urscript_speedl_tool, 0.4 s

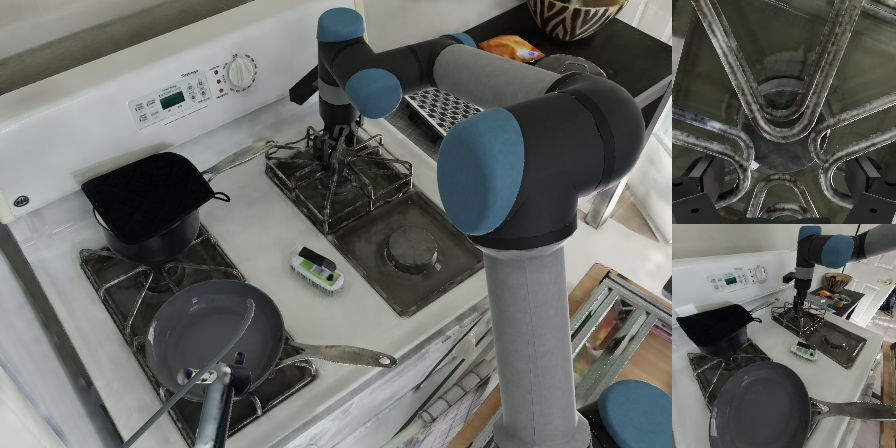R 11 862 904, 0 100 0, 55 0 83, 70. Camera 921, 0 76 65, 100 -1 0

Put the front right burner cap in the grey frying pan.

speedl(in_tool([-0.021, -0.007, -0.076, 0.00, 0.01, 0.00]), a=5)
rq_move(0)
